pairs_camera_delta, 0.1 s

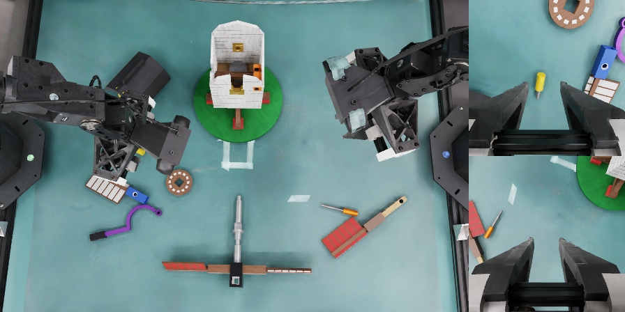R 169 -48 629, -37 32 88, -29 -93 21, 25. L -173 -12 748, 9 26 96, -30 93 -22, 33. Camera 786, -2 -22 -98

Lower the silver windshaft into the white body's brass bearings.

R: position x=-16 y=+25 z=-8 rotation rx=+0.8 ry=-0.6 rz=-7.3 grip=+5 | L: position x=+27 y=+16 z=-9 rotation rx=-0.1 ry=-2.9 rz=-6.7 grip=+12
